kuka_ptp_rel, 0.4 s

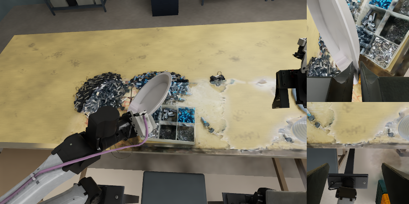R joints -10 86 110 -88 -5 -11, 274 -353 303, 43 1 -90, 2 -100 1, 87. L joints -40 56 49 -26 0 38, 252 125 219, 64 -55 -53, -76 -40 -51, 9. Camera -1 -2 772, 51 12 -85, 6 -99 -10

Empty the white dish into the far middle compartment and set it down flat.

L: PTP_REL {A1 5.68, A2 -1.83, A3 -2.00, A4 -1.85, A5 -4.92, A6 2.66}
L: GRIP(0.0)
